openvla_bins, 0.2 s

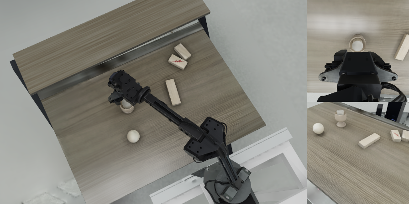R -84 -14 1020, 0 28 96, 88 -46 13, 44. Camera 1099, 0 -29 -96

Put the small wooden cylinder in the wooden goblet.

128 128 128 128 128 128 203
